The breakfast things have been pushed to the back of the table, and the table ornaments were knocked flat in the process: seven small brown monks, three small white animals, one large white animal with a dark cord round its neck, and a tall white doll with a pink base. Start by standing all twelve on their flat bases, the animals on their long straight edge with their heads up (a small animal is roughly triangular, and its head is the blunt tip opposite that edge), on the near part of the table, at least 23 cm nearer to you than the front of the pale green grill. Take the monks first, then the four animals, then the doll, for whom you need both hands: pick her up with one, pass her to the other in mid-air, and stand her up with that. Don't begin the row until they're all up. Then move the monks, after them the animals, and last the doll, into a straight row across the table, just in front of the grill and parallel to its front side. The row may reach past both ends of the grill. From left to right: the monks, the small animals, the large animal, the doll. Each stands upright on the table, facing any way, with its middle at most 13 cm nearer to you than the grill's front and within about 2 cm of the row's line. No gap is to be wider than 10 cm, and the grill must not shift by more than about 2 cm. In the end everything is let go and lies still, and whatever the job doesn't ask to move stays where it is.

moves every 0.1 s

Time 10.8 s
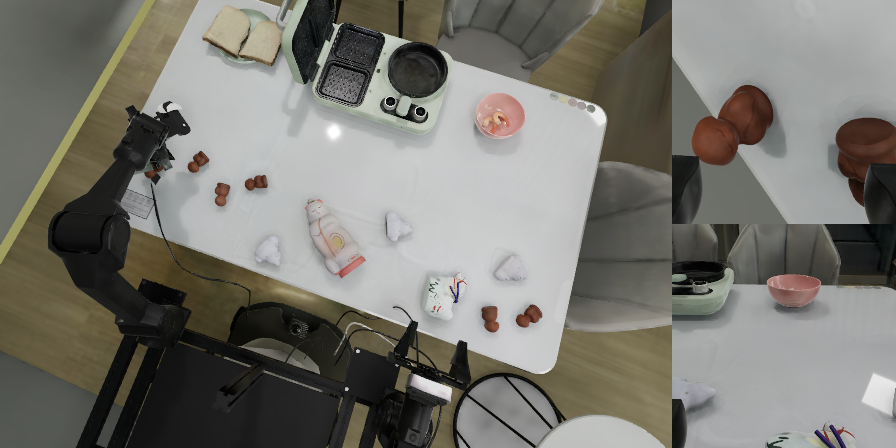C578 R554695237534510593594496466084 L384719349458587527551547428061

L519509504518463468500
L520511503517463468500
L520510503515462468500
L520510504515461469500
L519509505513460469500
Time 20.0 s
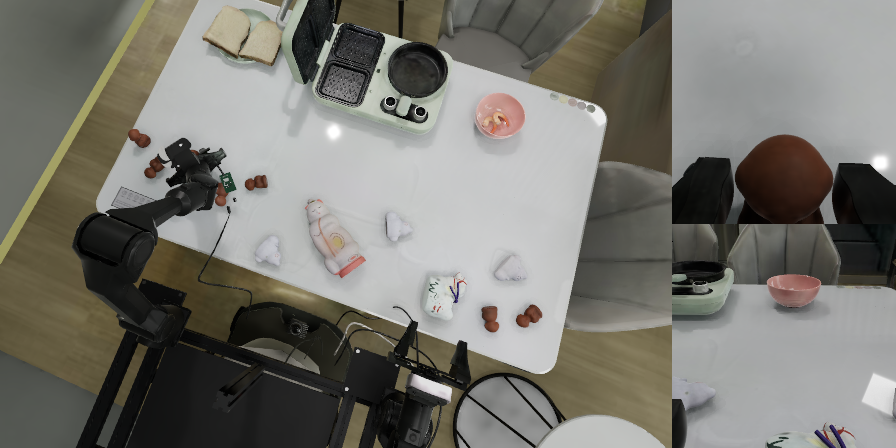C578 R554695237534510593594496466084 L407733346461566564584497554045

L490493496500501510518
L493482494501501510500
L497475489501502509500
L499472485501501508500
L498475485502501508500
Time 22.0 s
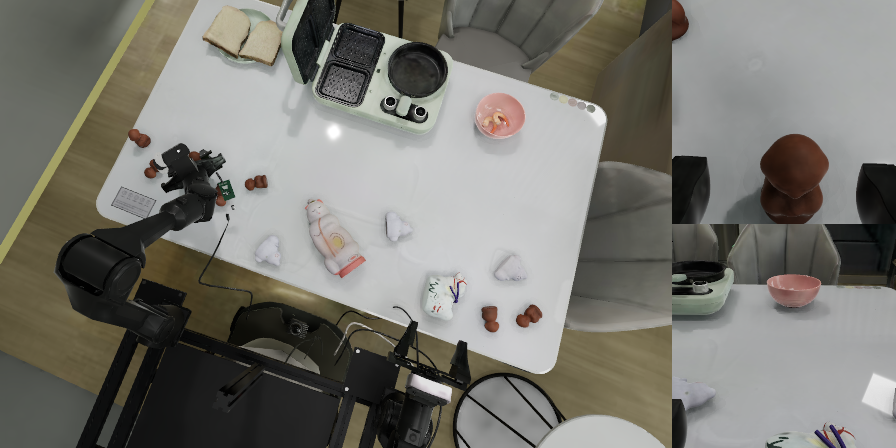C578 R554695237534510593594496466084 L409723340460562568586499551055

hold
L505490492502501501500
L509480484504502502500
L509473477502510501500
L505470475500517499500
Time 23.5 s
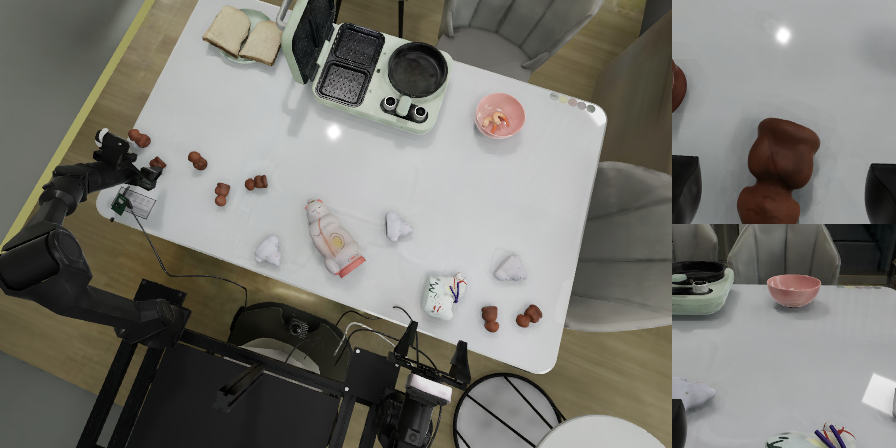C578 R554695237534510593594496466084 L380726338521582553589506454062

L496497496498519490500
L507492498500509490500
L514489501501503490500
L516488503502501489500
L516488504502500489500
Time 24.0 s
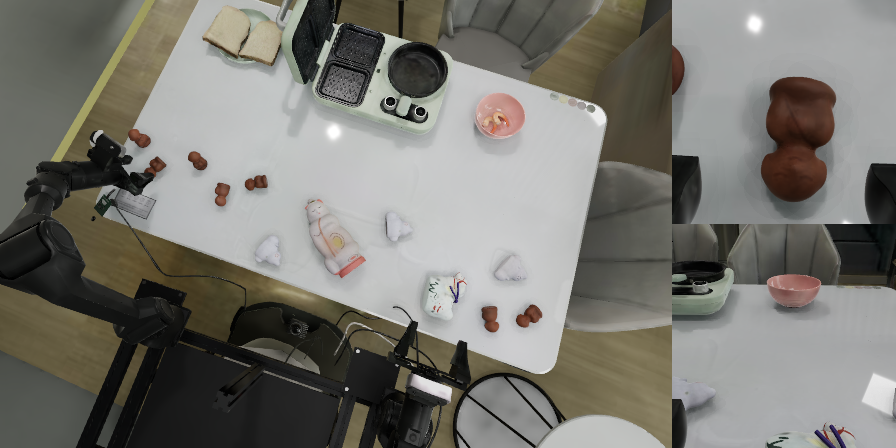C578 R554695237534510593594496466084 L375728336530584545580504440062

L517488504502500489500
L515489504502499490500
L511491503502499493500
L507494502501499495500
L503496502
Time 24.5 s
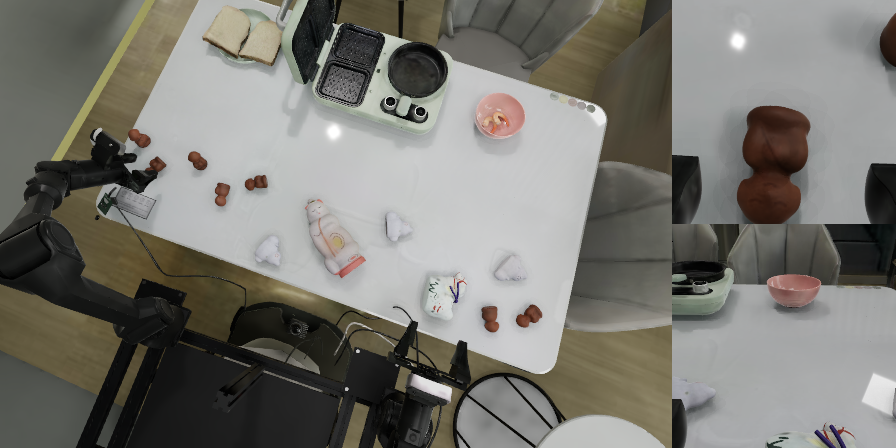C578 R554695237534510593594496466084 L378726337537581546580498440062

L502497501
hold
hold
hold
L499507503500504502500
L498515506500508505500
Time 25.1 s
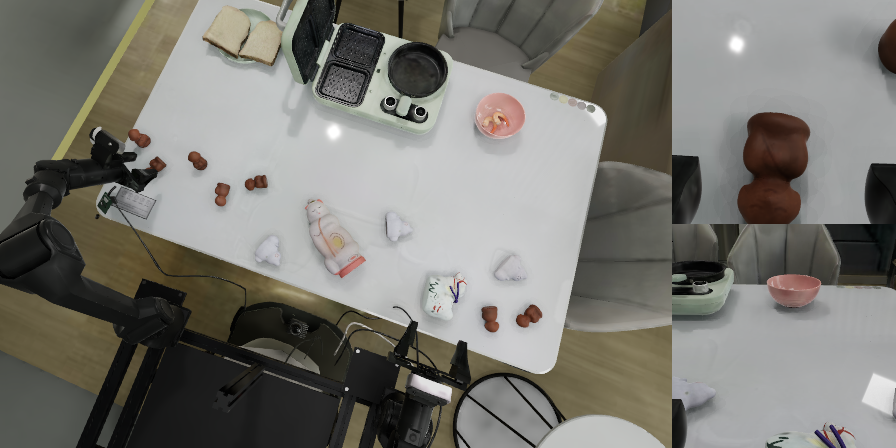C578 R554695237534510593594496466084 L378726338537580546580498440062

L501524509500509505500
L503530510500508505500
L505528509500505504500
L505524508500503503500
L502514506501501502460
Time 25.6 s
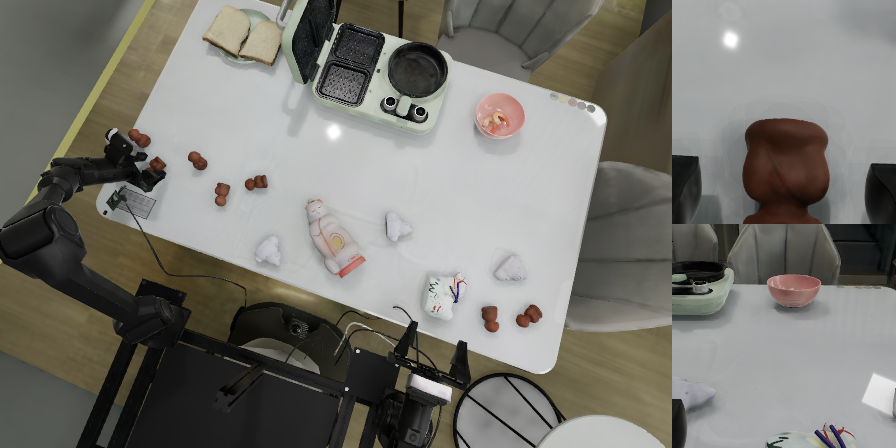C578 R554695237534510593594496466084 L380735341538582543575500434054

L501508503501501502460
L499504501500501502460
L500504500500501501466
L500504500500501501467
L500504499500502502467
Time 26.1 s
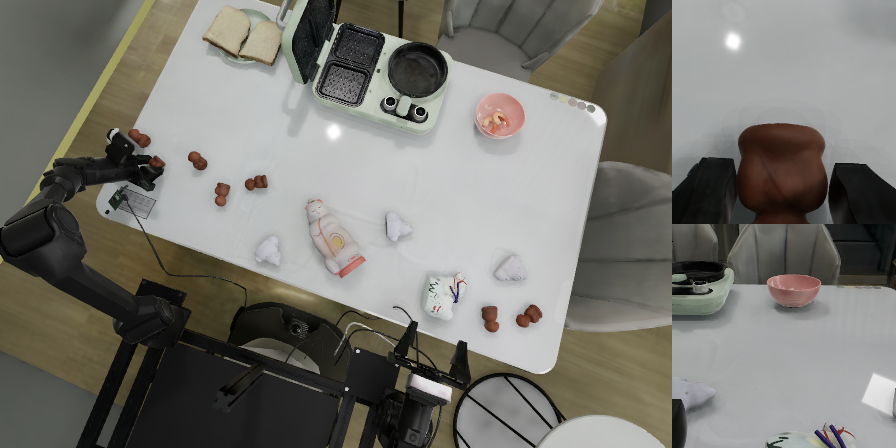C578 R554695237534510593594496466084 L380736341538582544576500435034

L500495499500501501490
L501487498
L501488499
L501489499
L501492499
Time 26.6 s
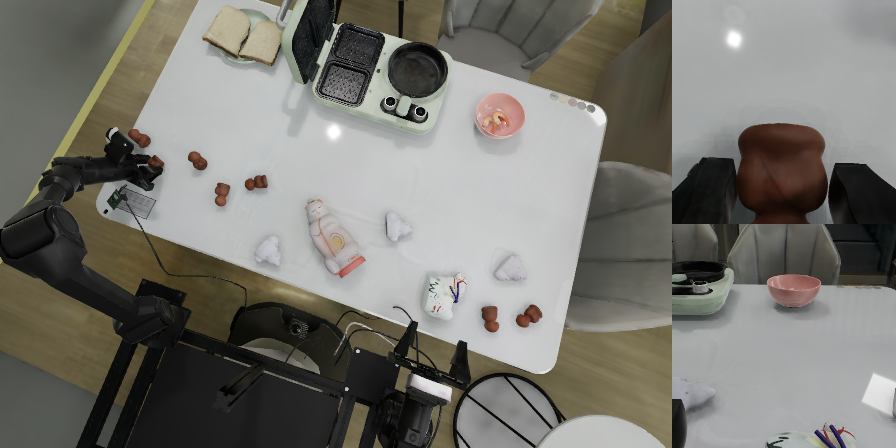C578 R554695237534510593594496466084 L380734341537582544575501434034

L501493499
L501493500
L501493500
L501494500
L500496500
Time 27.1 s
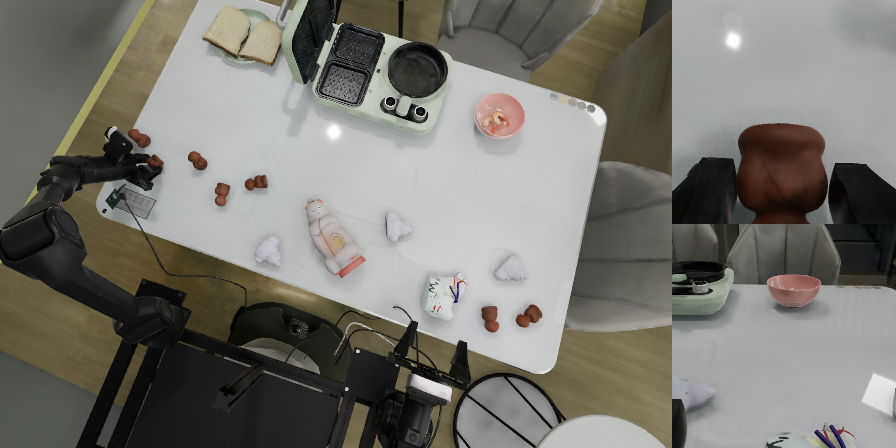C578 R554695237534510593594496466084 L380733341537582544575501434034

hold
hold
hold
L501488500499501501490
L503475499499503503490
L502473496495510513490
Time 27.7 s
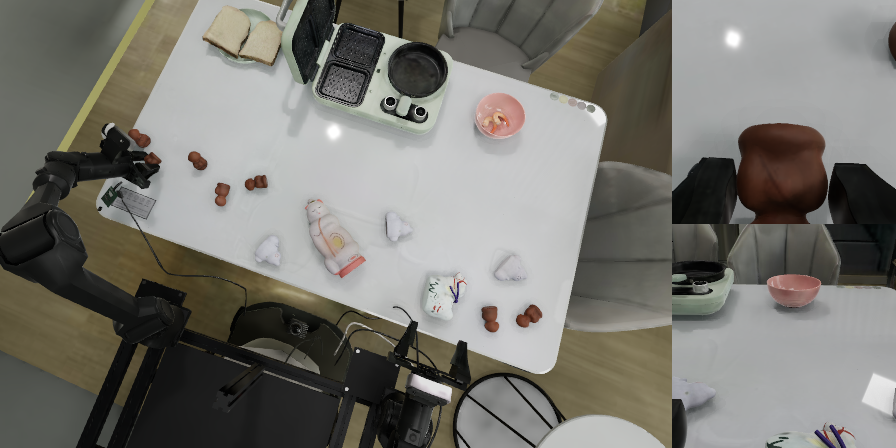C578 R554695237534510593594496466084 L380729341537582543574502433034

L500478492491516522490
L495487488487519531490
L490493486485519536490
L484497485485518540490
L481499486486518542490
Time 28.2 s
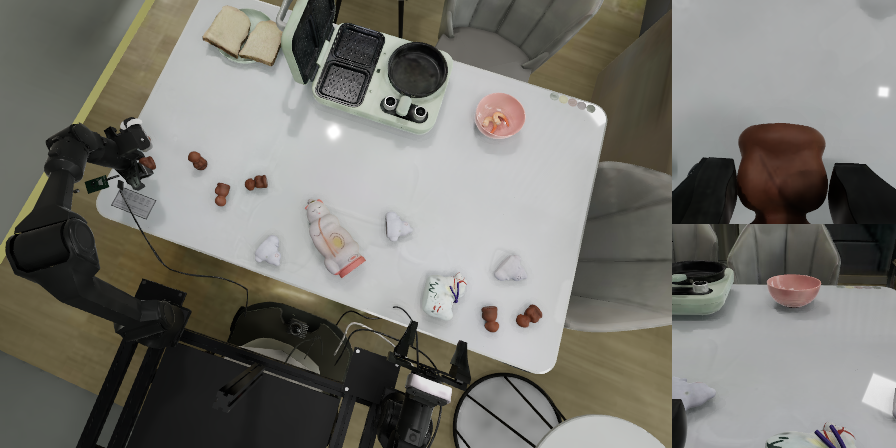C578 R554695237534510593594496466084 L380722335506598517547512412034

L479500488486519543490
L477500491487520544490
L476499494487520545490
L475500496488521546490
L477501498488523546490
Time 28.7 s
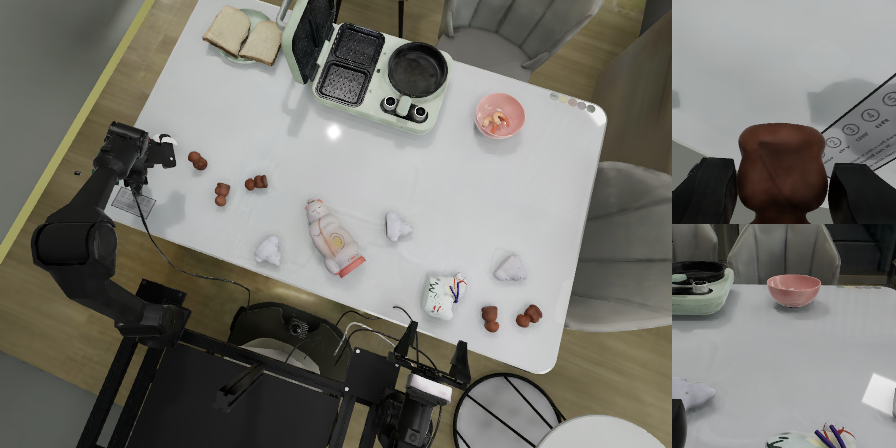C578 R554695237534510593594496466084 L376721331459591504518513402034

L479502498487524545490
L484504503489524541490
L487504506491523537490
L492512509494520527490
L495518511496517520490
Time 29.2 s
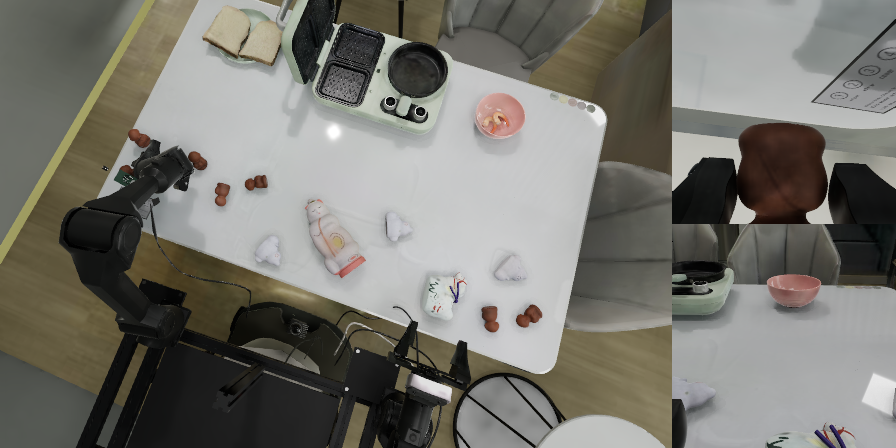C578 R554695237534510593594496466084 L373725330424564512486501401034

L496520509497512513490
L496519507498509509490
L495515504497507507490
L494512503497506507490
L494507502497505507523
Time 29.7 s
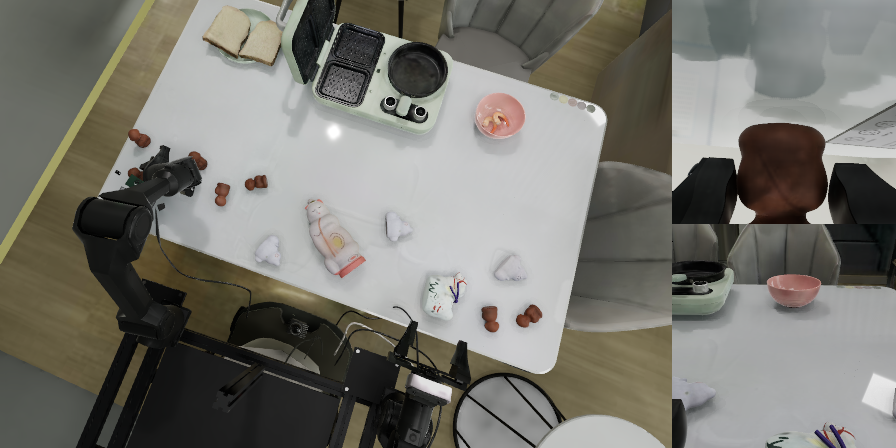C578 R554695237534510593594496466084 L373733331422561515481501402035

L494504502497505507523
L497491501497505507518
L500481499497505508500
L506474498497504507500
L510470496497503506500
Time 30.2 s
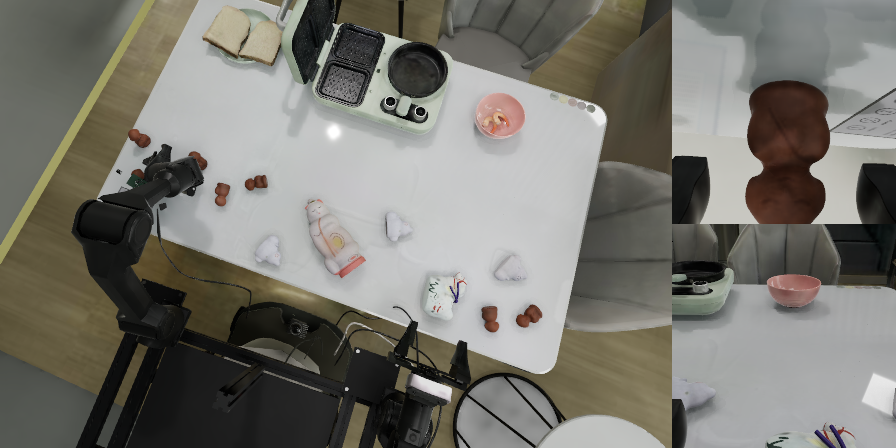C578 R554695237534510593594496466084 L376729331423561517480502402055

L510474496497502505500
L509478497498503504500
L502485498498503505500
L497490500497503506500
L494493501497503507500
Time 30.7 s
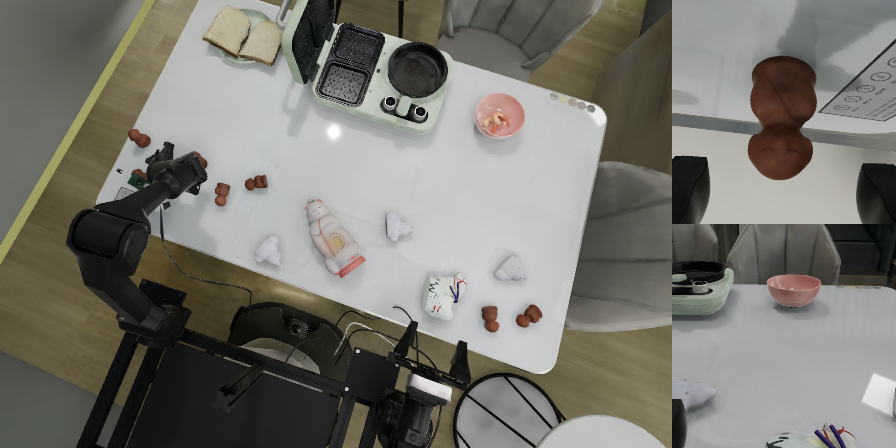C578 R554695237534510593594496466084 L380724330424563516482503402055

L494494502497504507500
L493494502497504507500
L493494502497504507500
L494495503498504507500
L495497503499503505500
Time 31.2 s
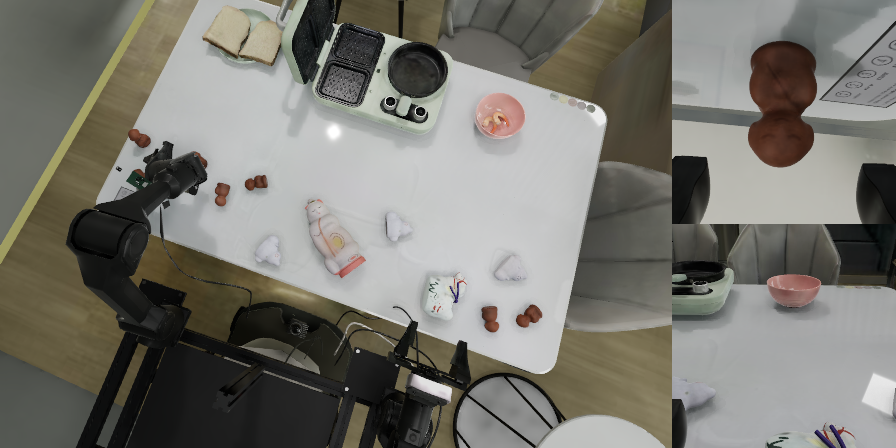C578 R554695237534510593594496466084 L380722330422561517480501402055

L497499501499502503500
L498502499
L499502498
L499502499
hold
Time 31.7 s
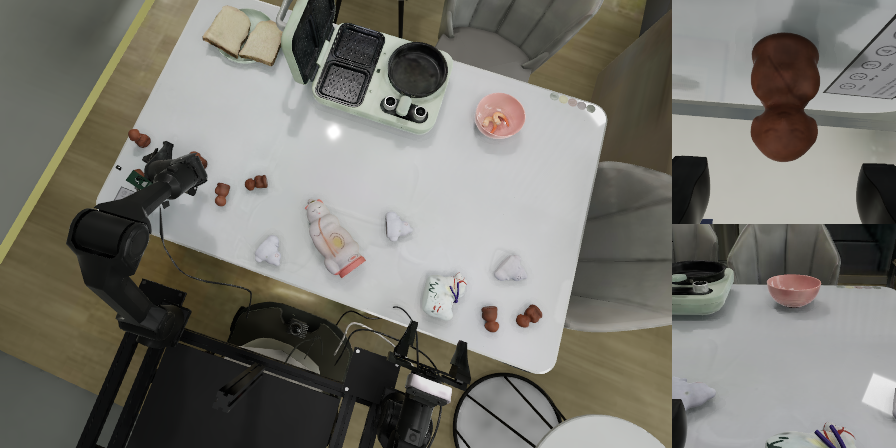C578 R554695237534510593594496466084 L379722330421559517478500402055

hold
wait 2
L509491498501502499500
L518482495501504498500
L533478493505505488500
L544479490509505478500
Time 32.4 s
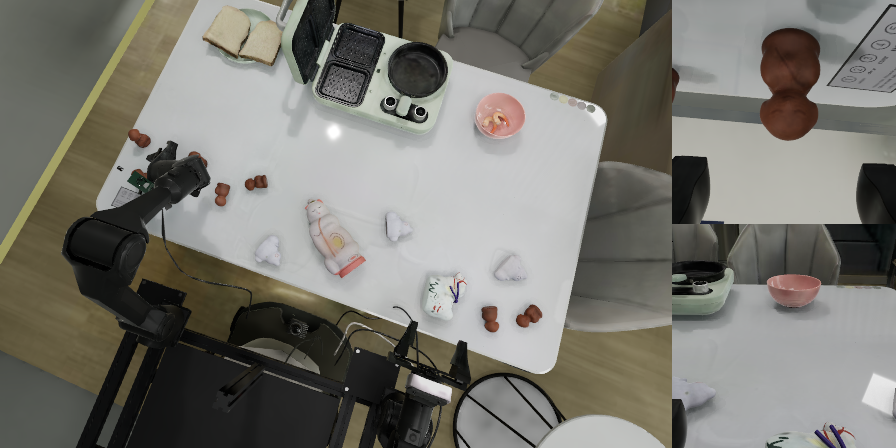C578 R554695237534510593594496466084 L385717329425563522474504403055

L543492489514498467507
L539505491518492459507
L537512496520488456500
L536512501522484454500
L539509506523483454500
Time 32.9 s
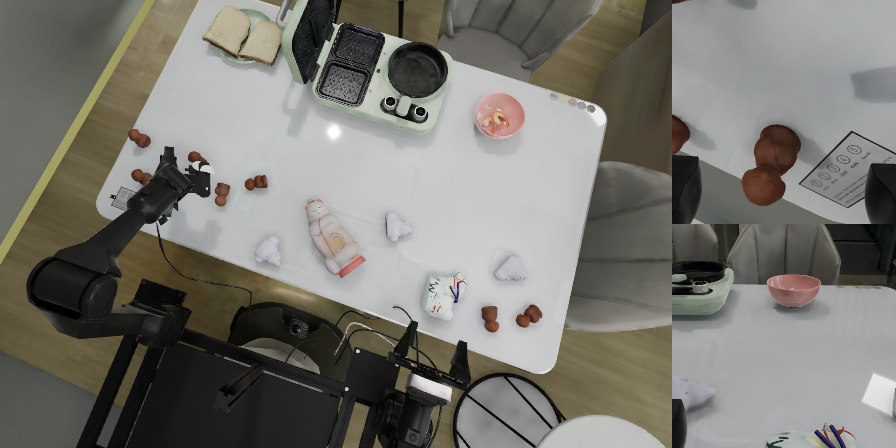C578 R554695237534510593594496466084 L398718323458586530498533405062

L543505510524482453500
L546501513524481453500
L547498516525479453500
L544494518526476454500
L540491519526473455500
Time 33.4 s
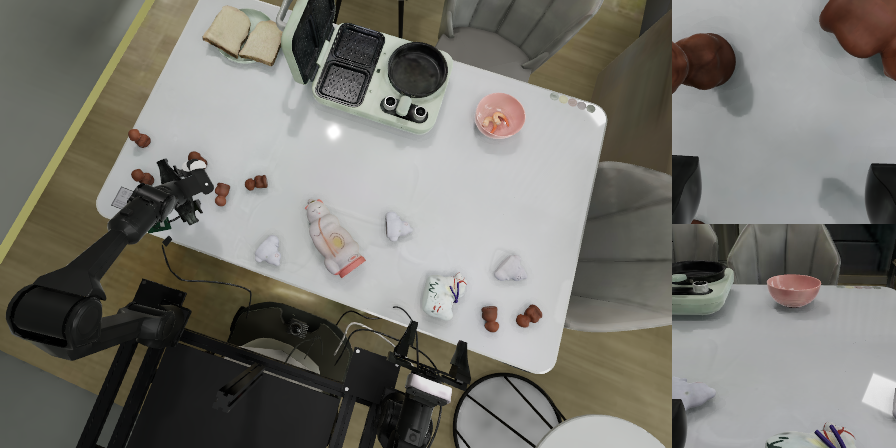C578 R554695237534510593594496466084 L411723320495590543545540420062

L534487521527471457500
L529484522527469458500
L523482521527467460500
L518481520526465461500
L517485516525465465500
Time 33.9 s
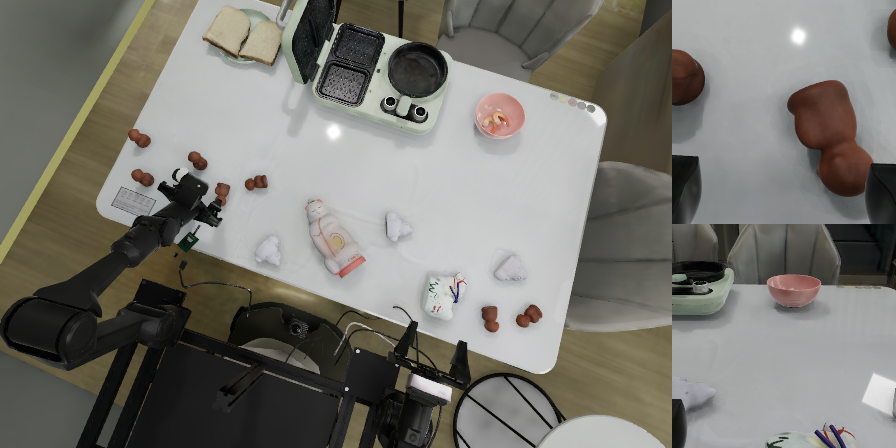C578 R554695237534510593594496466084 L420726318513579560586522454062

L516489513524464468500
L508490510522467475500
L498491508520468481500
L492486513517476489500
L489482518516483494500
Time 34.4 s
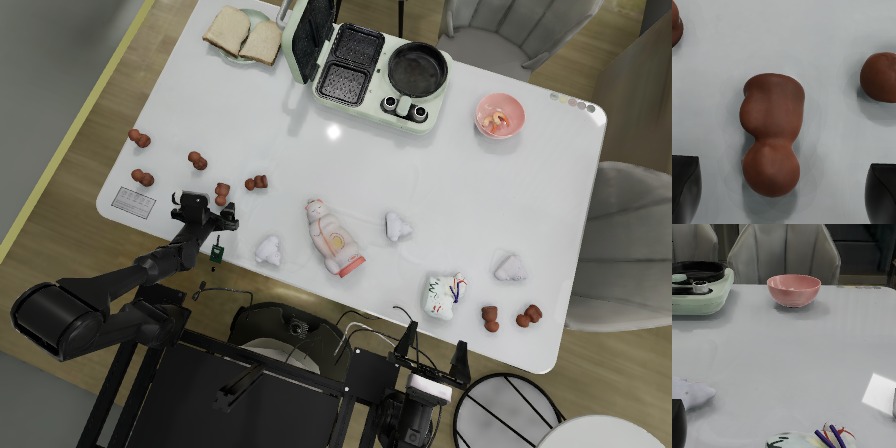C578 R554695237534510593594496466084 L426729313511569571599501484062

L489481521514488498500
L490481520513491499500
L490482520513492500500
L489482520513492500500
L491482519512493500500
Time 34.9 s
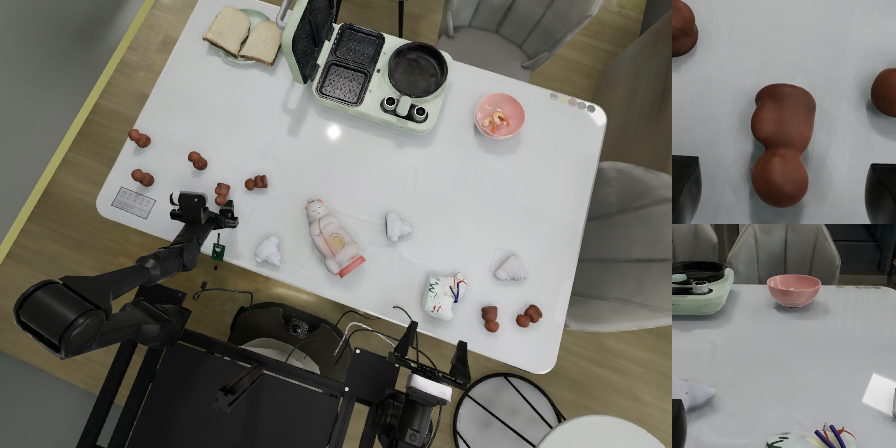C578 R554695237534510593594496466084 L425729315508567574599500490062

L493483517511495500500
L495484514510496500500
L496487511508498500500
L498490508506499500500
L499494505504499500500
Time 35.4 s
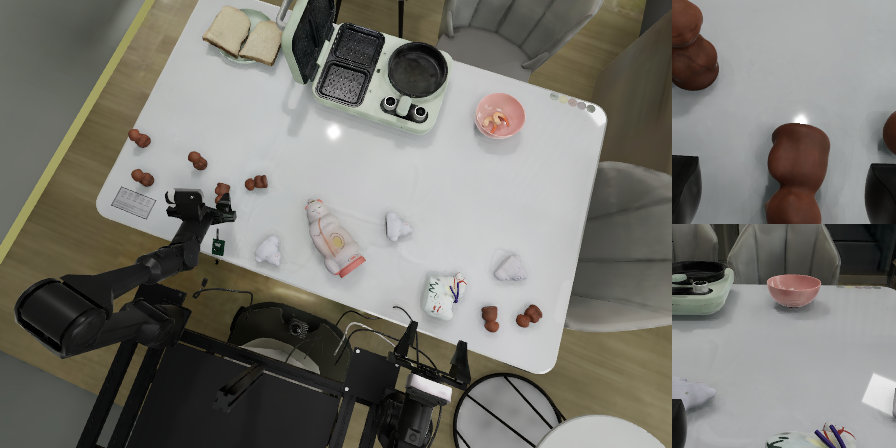C578 R554695237534510593594496466084 L424725318505561579600500494062

L500496503
L500498502
hold
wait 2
L501503501499502500500
L501507502498503500500
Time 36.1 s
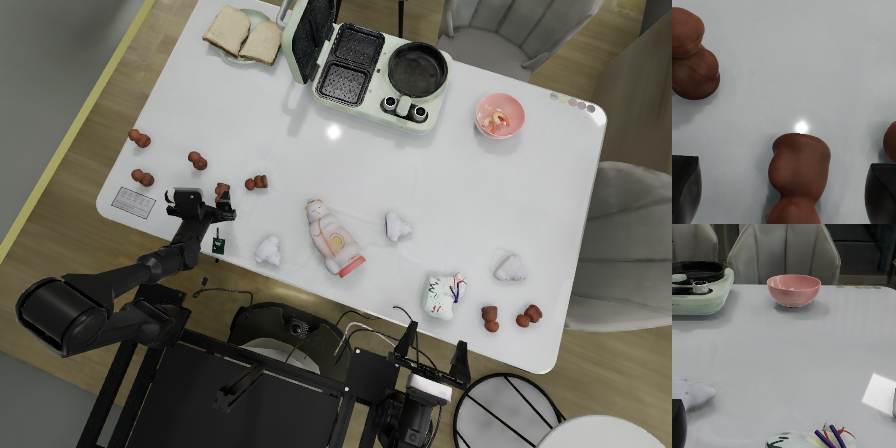C578 R554695237534510593594496466084 L424725319505560580600500494062

L503510503497505500500
L504511503497507500500
L505512504497507500500
L506513505498507499500
L505516508499505499500
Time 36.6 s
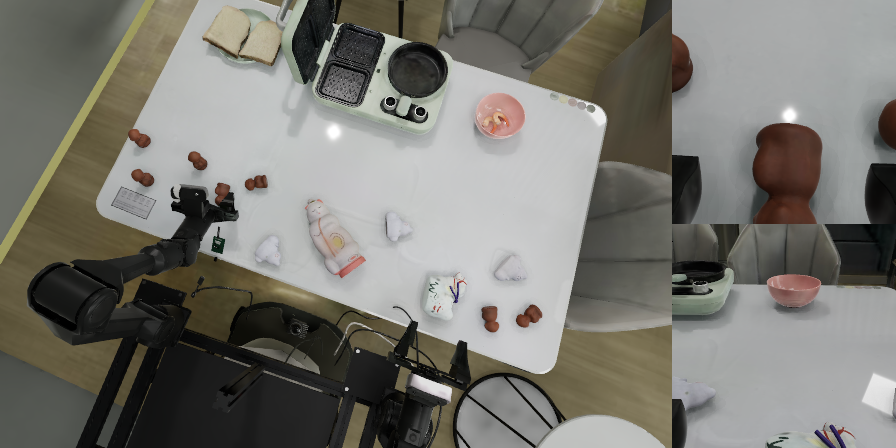C578 R554695237534510593594496466084 L425730320512563577599500485062

L504517512500503499500
L502514513
L501511512
L500505507501499499460
L499500504501499499460
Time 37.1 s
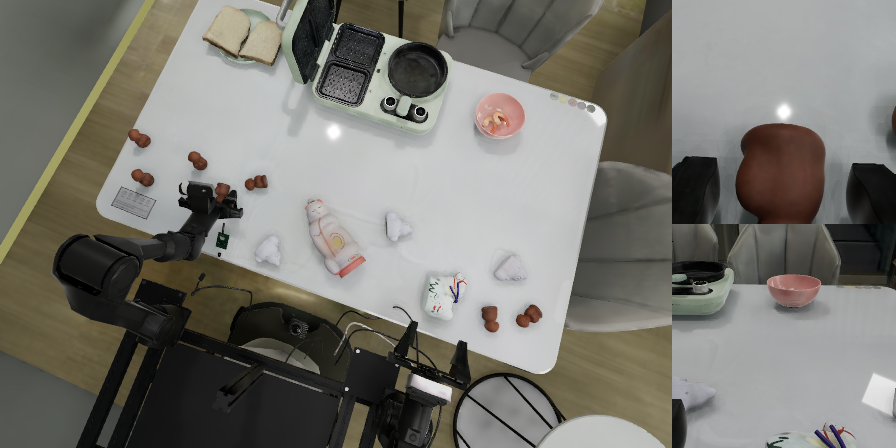C578 R554695237534510593594496466084 L427737324514563576598500482047

L498497502501499499460
L498496502501499499467
L498496502501499499467
L498496502501499499467
L500491500501500500490
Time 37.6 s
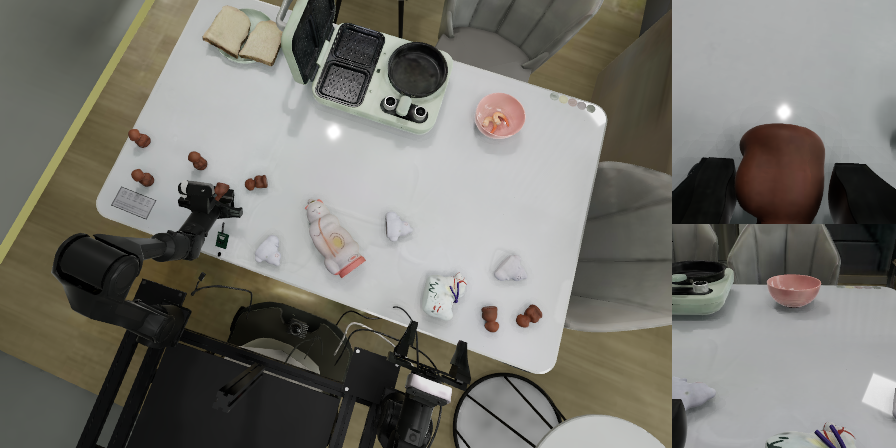C578 R554695237534510593594496466084 L426737324513563576599499483034

L501485499500501501490
L501487498
L500493498
L499497499
hold
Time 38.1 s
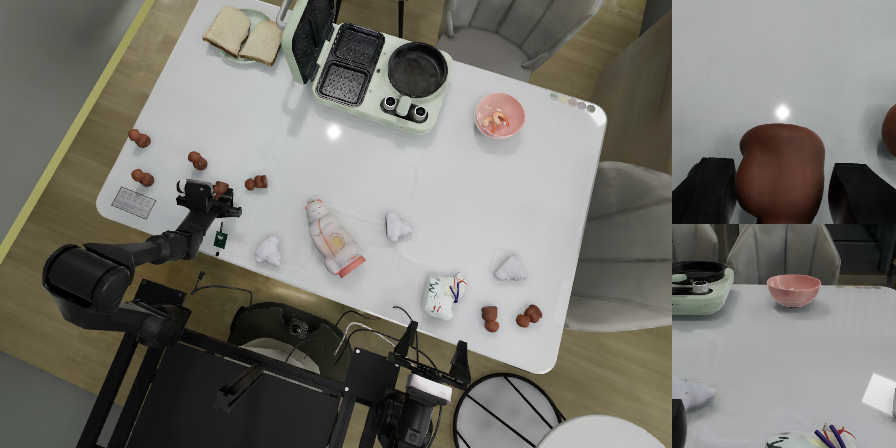C578 R554695237534510593594496466084 L427734324514563576598500482034

hold
hold
hold
L500488500499499498490
L500477500497497496490
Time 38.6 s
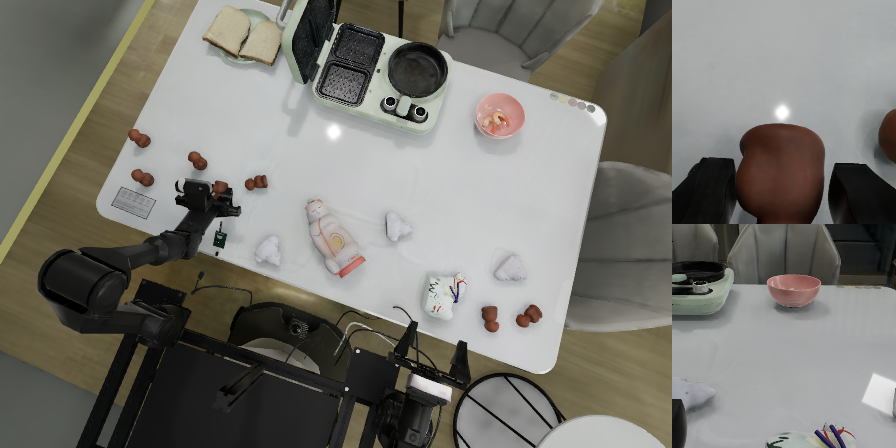C578 R554695237534510593594496466084 L427731324514564576598499482034

L503480493490490487490
L505489487484484479490
L507500479477478472490
L510505476474475469490
L510507474472473470490
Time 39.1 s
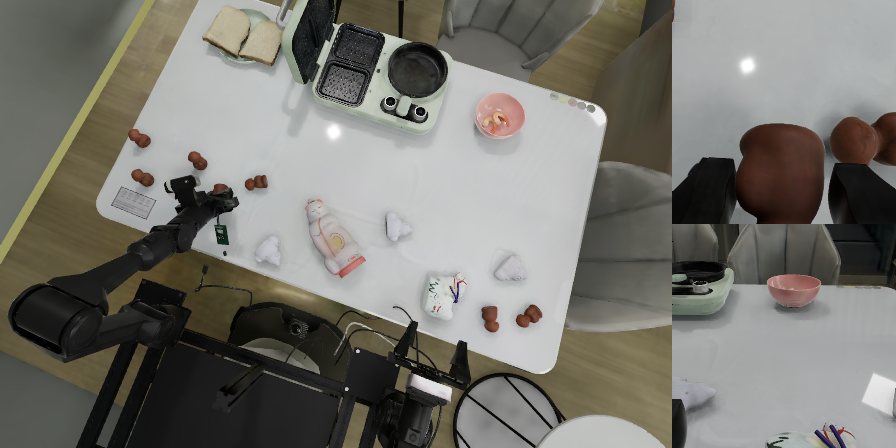C578 R554695237534510593594496466084 L430726319518573566596471506034

L510508473470473471490
L511507472469472472490
L513507471467472472490
L514506469465471473490
L515505467464472474490
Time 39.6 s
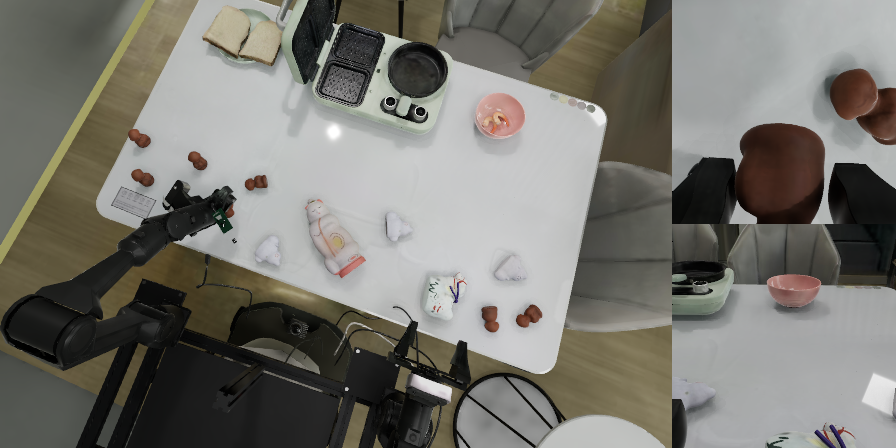C578 R554695237534510593594496466084 L435726310529586542562450560034

L517505465461472475490
L518505463458473476490
L519503462456474477490
L519503461455474477490
L519502463456477479490
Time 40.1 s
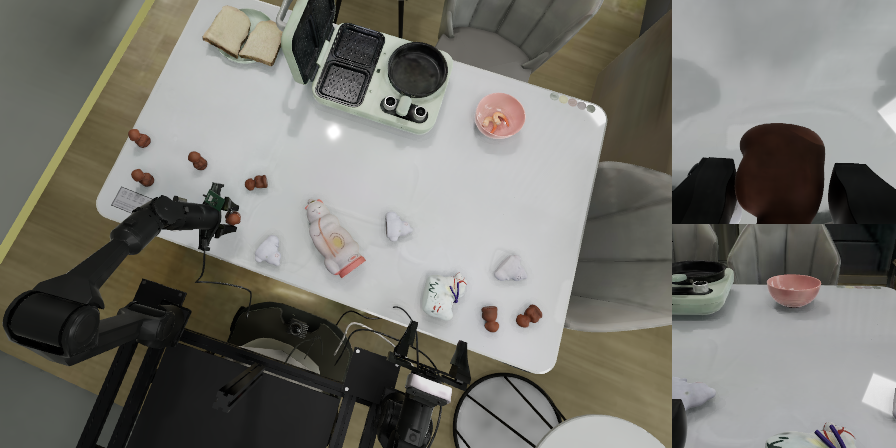C578 R554695237534510593594496466084 L440724302544588516519473595034

L520502465458480480490
L519509468465486483490
L517515470471491485490
L513520475479495489490
L510522476485498492490
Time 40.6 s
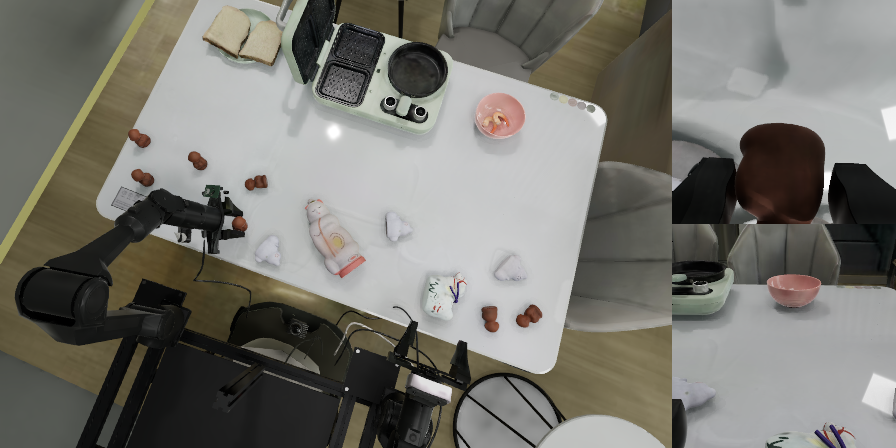C578 R554695237534510593594496466084 L443729299554584503497498600034

L509518477488501494490
L509515478489501494490
L509509477488501494523
L510505476488502493523
L508493477488502493519
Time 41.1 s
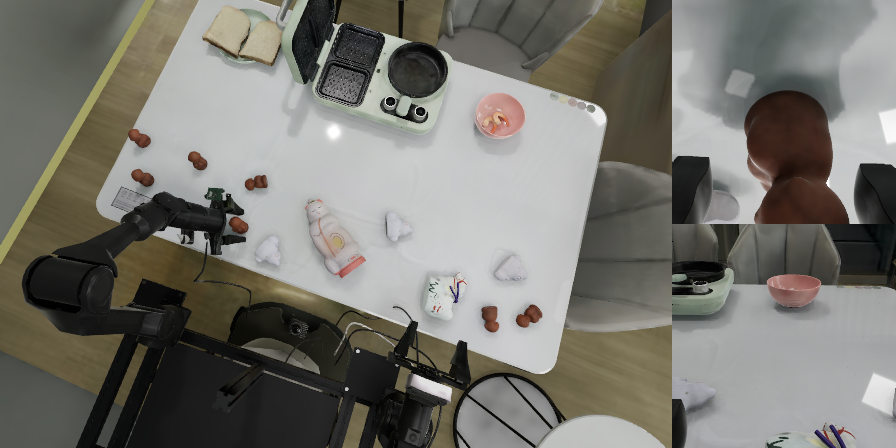C578 R554695237534510593594496466084 L442733299554584504496497600053

L505483477488502492500
L499476479489502494500
L494473482491502496500
L492477483492502498500
L493482484492502498500
